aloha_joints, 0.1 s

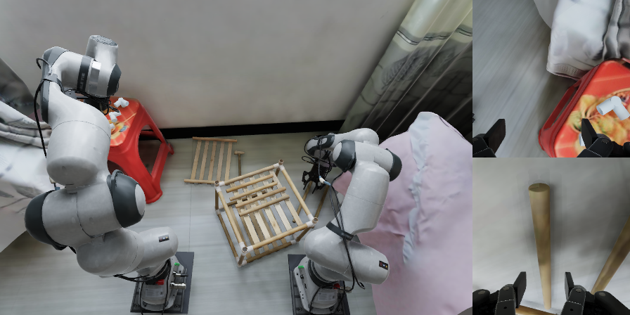R joints -19 55 7 -99 3 119 11, 458 -403 49, -52 27 -81, -47 -89 0, 50. L joints 19 -12 -5 -111 27 90 -108, 411 563 616, -25 43 -87, 87 50 0, 89. Camera -170 26 1345, 54 0 -84, 2 -100 2
[0.337, -0.211, -0.088, -1.929, 0.477, 1.565, -1.891, 1.00, -0.339, 0.969, 0.113, -1.725, 0.053, 2.068, 0.188, 0.56]

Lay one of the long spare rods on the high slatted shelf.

[0.337, -0.211, -0.088, -1.929, 0.477, 1.565, -1.891, 1.00, -0.336, 0.981, 0.114, -1.732, 0.055, 2.093, 0.189, 0.56]
